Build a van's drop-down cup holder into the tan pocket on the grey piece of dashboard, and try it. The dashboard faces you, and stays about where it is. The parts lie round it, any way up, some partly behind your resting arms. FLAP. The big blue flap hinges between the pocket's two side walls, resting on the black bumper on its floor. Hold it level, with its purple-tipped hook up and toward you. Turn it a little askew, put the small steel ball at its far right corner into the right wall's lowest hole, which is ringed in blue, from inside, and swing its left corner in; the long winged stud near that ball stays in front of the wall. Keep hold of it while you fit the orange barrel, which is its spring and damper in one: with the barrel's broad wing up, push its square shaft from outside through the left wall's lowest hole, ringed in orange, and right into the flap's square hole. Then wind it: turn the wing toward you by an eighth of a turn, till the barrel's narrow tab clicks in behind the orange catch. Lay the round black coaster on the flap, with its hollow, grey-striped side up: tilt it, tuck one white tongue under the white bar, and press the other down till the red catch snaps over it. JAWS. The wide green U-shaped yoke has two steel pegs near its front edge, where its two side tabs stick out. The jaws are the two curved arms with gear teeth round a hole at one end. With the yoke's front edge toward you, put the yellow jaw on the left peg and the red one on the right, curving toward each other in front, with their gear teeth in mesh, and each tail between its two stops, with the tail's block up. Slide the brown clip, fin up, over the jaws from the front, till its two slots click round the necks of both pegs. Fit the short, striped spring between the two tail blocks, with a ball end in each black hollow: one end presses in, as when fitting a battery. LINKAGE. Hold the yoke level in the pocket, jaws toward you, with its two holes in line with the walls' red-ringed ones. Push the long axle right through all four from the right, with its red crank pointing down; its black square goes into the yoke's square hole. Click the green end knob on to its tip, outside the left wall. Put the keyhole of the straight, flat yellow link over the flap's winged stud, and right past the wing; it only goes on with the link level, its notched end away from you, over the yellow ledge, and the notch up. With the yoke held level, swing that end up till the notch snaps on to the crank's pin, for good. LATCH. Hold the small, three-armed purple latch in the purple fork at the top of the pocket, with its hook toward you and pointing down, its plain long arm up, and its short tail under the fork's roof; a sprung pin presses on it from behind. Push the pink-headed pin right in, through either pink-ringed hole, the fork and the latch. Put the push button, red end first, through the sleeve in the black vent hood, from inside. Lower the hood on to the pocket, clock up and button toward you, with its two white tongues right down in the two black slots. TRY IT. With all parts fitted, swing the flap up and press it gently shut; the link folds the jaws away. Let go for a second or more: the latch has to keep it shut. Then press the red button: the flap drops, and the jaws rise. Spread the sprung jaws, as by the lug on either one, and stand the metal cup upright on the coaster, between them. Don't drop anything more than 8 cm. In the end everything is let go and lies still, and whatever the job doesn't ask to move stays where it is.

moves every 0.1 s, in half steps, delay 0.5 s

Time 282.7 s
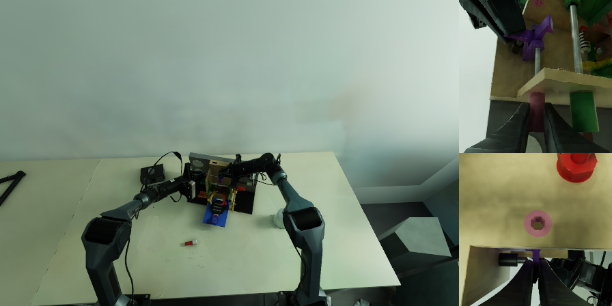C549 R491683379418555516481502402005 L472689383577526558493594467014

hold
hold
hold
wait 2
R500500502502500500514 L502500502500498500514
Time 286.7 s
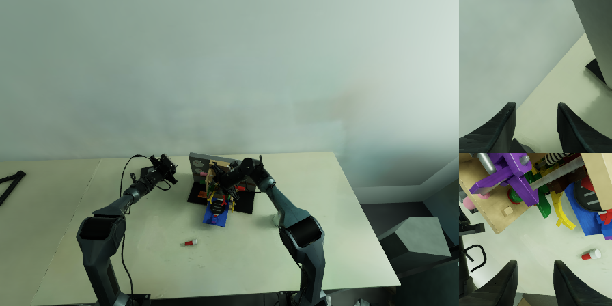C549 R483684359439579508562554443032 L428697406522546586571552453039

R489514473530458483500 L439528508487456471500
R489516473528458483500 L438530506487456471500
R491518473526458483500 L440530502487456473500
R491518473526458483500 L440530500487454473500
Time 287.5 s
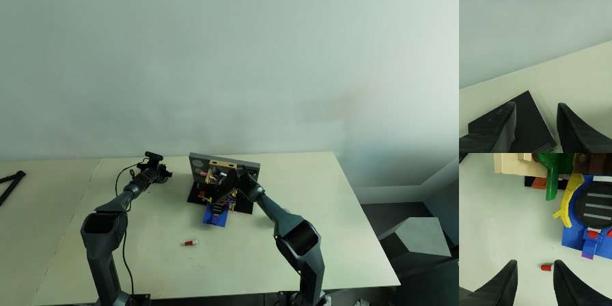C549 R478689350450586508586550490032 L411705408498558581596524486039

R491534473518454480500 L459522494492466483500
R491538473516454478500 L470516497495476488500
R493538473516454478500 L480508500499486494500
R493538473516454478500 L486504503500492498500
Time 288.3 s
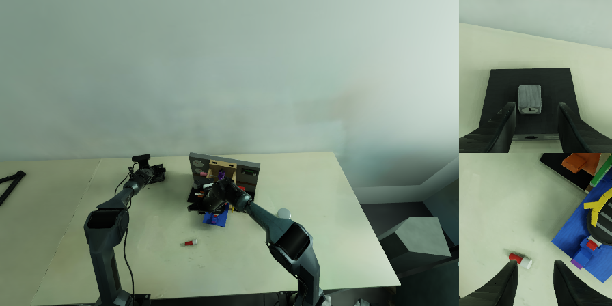C549 R473697341463593507585531542032 L399713406481570569597501526039

R493532473516452480500 L490500505
R491530475516452480500 L492500503
R492530477514452480500 L496500500
R492534477514452480500
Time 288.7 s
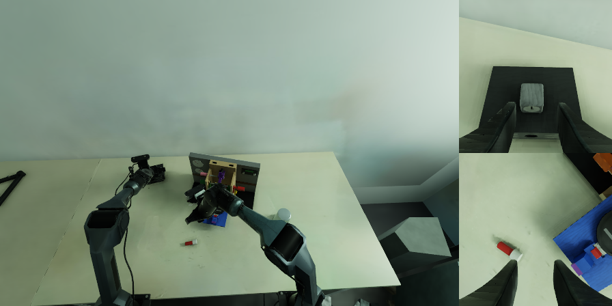C549 R470702337470595507574519565032 L399713405480570568596500528039

R492530477514452480500
R490528477514452482500
R490528477514452482500
R490528479514452482500
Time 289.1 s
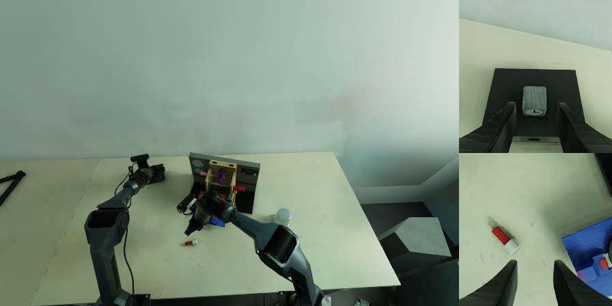C549 R468708332479598508553505584032 L397713406479570568596501529039

R490528479512452483500
R490526483512456483500
R493520487509466487500
R493514491509472489500
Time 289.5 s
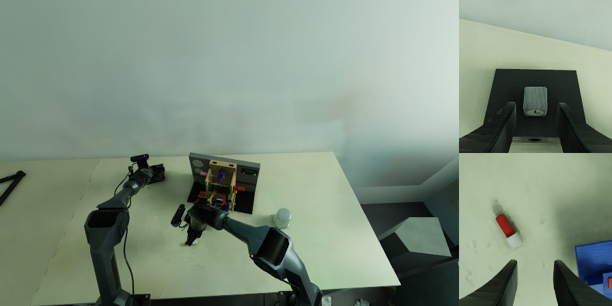C549 R466713327486599510530495595032 L397713406479570568596501529039

R495512492507474491500
R495510494507476491500
R495510492507476491500
R495508494505482493500
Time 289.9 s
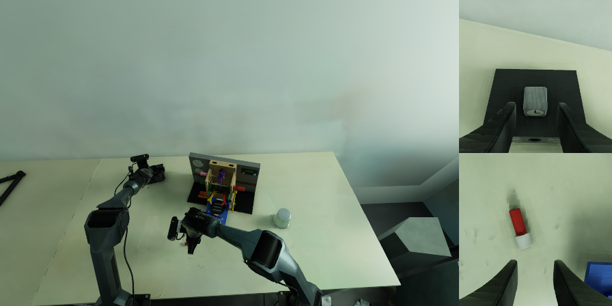C549 R465717324492599512508488599032 L397713406479570568596501529039

R497508494503484494500
R498506496503484494500
R498504498504488496500
R500502500504492498500
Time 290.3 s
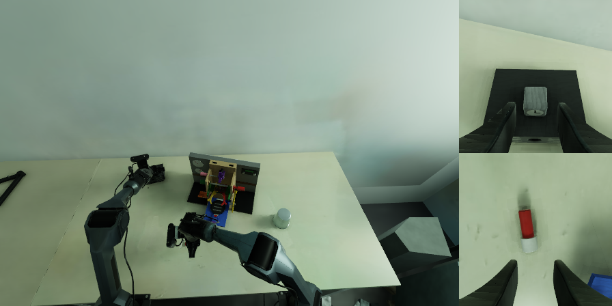C549 R463719322495599515493485599032 L397713406479570568596501529039

hold
hold
hold
hold
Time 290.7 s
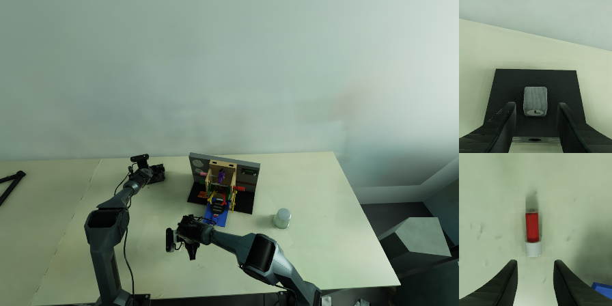C549 R463721321496599516486484598032 L397713406479570568596501529039

hold
hold
hold
hold
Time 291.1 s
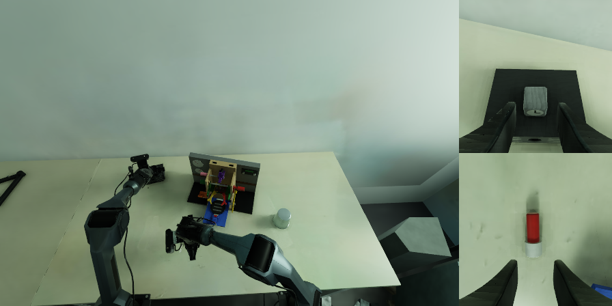C549 R463721321496599517484483597032 L397713406479570568596501529039

hold
hold
hold
hold
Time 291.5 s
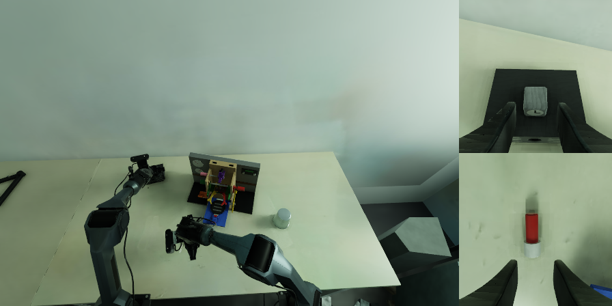C549 R462721321496598517483482597032 L397713406479570568596501529039

R500514500 L497516508
R498530502 L494530517
R497548506 L491540527
R497562508 L490540535504500498500
R499560508 L490528535506500497500
R501550506 L491518531506500499500
R501532506 L494504523
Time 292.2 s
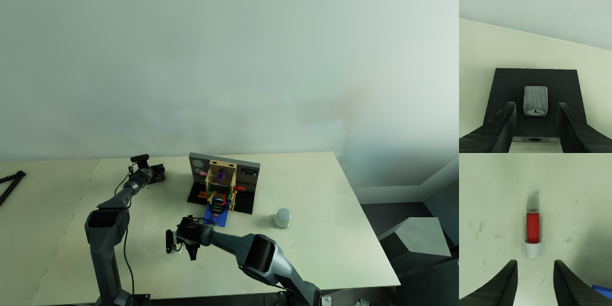C549 R463722321496598517483482597032 L397715406479570568596501529039

R501518506 L498496518
R503510506 L499494512
R503508506 L499494510
R505506506 L499494508
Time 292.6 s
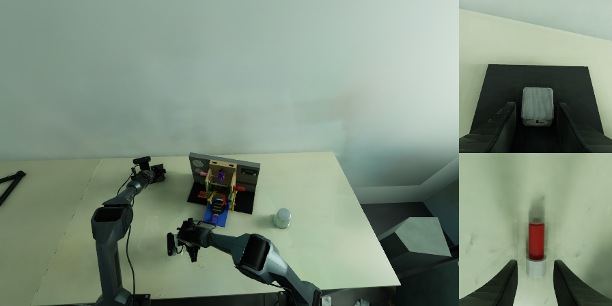C549 R462731321496598517481482597032 L396723410479571567596501529039

R505506506 L499492508
R505506506498504500467 L499494506504502498461
R502504504498502500467 L498496504502502498461
R502502502498502500481 L500498502500500500475
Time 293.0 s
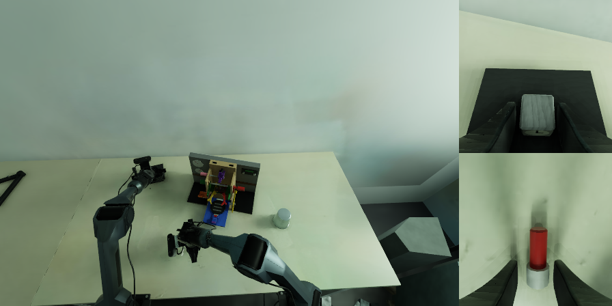C549 R462732322495598517481482596032 L395724411479571568596501529039

R500502500498500500481 L500498502500500500475
R500502498498500500481 L500498500500500500475
hold
hold
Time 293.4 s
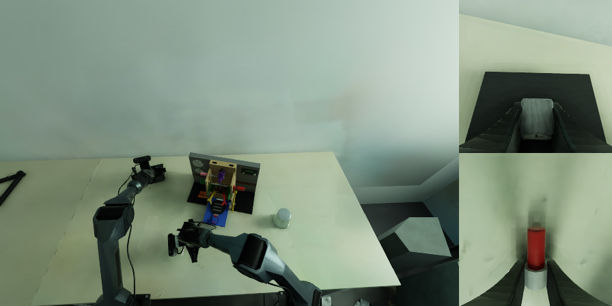C549 R462733322496598517482482597020 L395723412479570569596500529026

R500482500 L500480498
R500464498 L500462498
R502440498 L500438498
R500420498 L500418500
R496428500 L500432502
R496450500 L500456502
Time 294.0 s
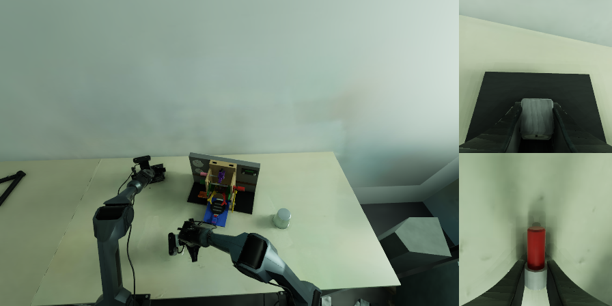C549 R462733322496598517482482597019 L395723412480570569596500528025

R496470500 L500480500
R498478500 L500488498
R496480500 L500488498
R494480501 L500488500
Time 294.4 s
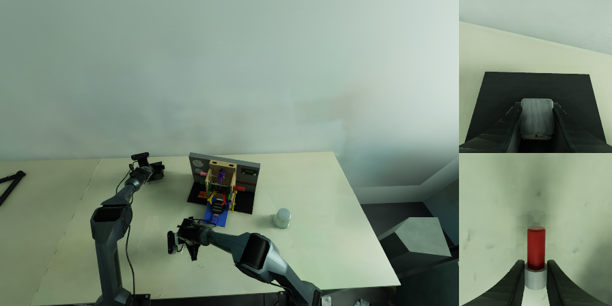C549 R462726322497599516483483597019 L395715412479570568596500529025

R494480499 L500490500
R496482500 L500492500
R498486500 L500496500
R498494498
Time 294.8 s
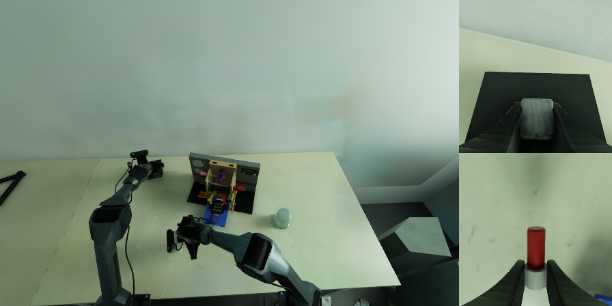C549 R463725322497599516483483597019 L395713412479570568596500529025

hold
hold
hold
R510486495504498504490 L511490489500502496490
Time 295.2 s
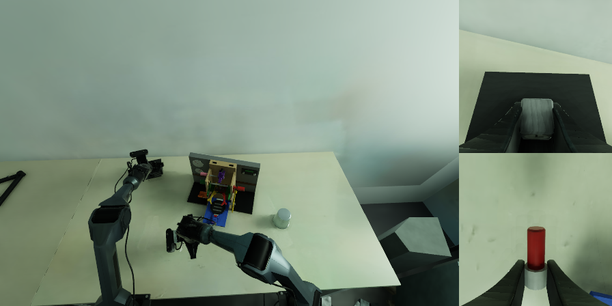C549 R462722323495598517482483597020 L395712412479570569596500529026

R519472492507496507490 L520478478501506492490
R545448483512492515490 L543456453502512482490
R560434480518488522490 L562438437503518474490
R547440491521486526490 L566434439503518474490
R529454505521488526490 L559438446505516475490
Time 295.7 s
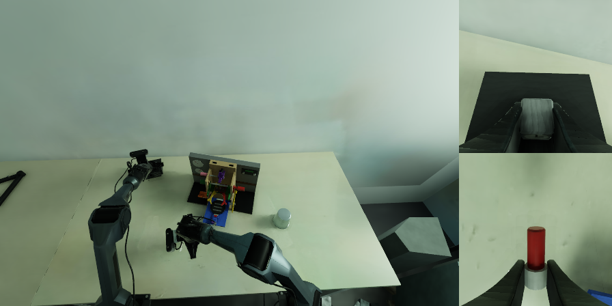C549 R462722322495598517482483597020 L395712412479570569596500529026

R516466514519488524490 L553448448504514477490
R512480515514492517490 L538472460500510484490
R502480522516490514490 L538474460498512484490
R495478529518490516490 L542468455498512482490
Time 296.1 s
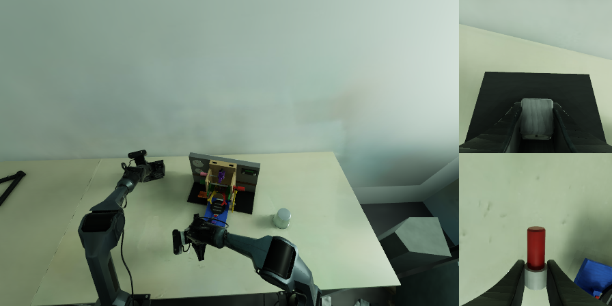C549 R470712319486597522481476595020 L402704404491572569597490522026

R494472535520490520490 L547460449498514480490
R495480529516492516490 L536468460500510484490
R495476527518492516490 L536468460500510484490
R495474527520490516490 L539468454498512482490
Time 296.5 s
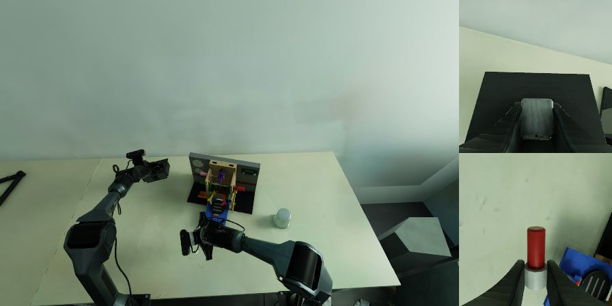C549 R473705321472591530480464591020 L411693396506570572596477514026

R495466531522488520490 L547462447498514480490
R497474524518490514490 L538470460498510484490
R496472523518490514490 L538470460498510484490
R498470522520492516490 L542468455498512482490
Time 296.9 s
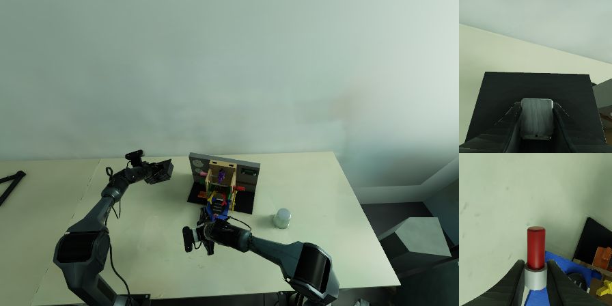C549 R472700325462585536480454587020 L418686389517568572594468507026

R498464524522490520490 L551462446498514480490
R498470520518492514490 L540470458498510484490
R500458520524490518490 L551460446500514478490
R502444522531488523490 L565446433499518472490
